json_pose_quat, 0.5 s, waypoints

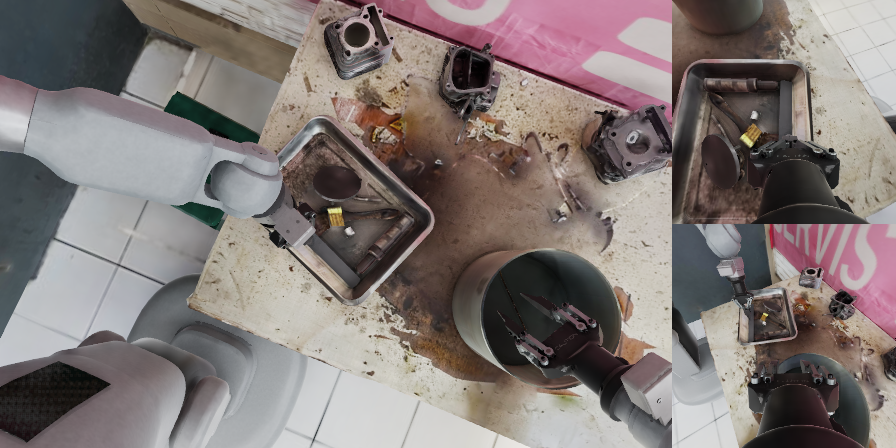R 398 -495 233, 27 47 -84, 87 -50 0, 44. L 373 -161 18, -12 -32 -94, -93 36 0, 1. Camera 351 -227 876, 9 4 -100, 39 -92 0
{"right": {"position": [0.398, -0.495, 0.233], "rotation": [0.141, -0.831, -0.479, -0.246], "gripper": 0.044}, "left": {"position": [0.373, -0.161, 0.018], "rotation": [0.143, 0.559, -0.811, 0.096], "gripper": 0.001}}

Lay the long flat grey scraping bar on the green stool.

{"right": {"position": [0.399, -0.495, 0.233], "rotation": [0.143, -0.831, -0.479, -0.244]}, "left": {"position": [0.380, -0.163, 0.023], "rotation": [0.143, 0.557, -0.812, 0.096], "gripper": 0.016}}
